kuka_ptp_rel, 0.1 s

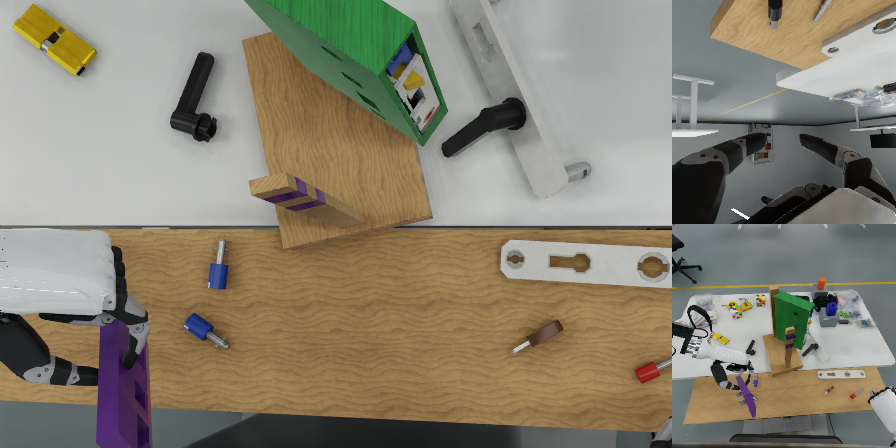R joints -46 -40 63 115 146 4 -37, 229 -346 145, 63 -55 -56, 68 73 5, 26, tips -3 112 204, -4 159 210, -13 120 143, -34 125 144, -52 130 146. L joints -54 59 -18 -100 82 -37 -30, 220 139 239, -71 -38 -60, 55 -83 -12, 18, tips 11 116 205, 12 155 209, 20 119 144, 41 125 145, 59 131 146. Camera 317 -162 859, 6 22 -97, 12 -97 -21

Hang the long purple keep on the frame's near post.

R: PTP_REL {A1 0.03, A2 0.06, A3 -0.07, A4 -0.06, A5 -0.09, A6 0.01, A7 -0.03}
R: GRIP(23.1)
R: SET_thumb({thumb_x 0.0, thumb_y 0.9, thumb_z -0.2})
L: GRIP(0.0)
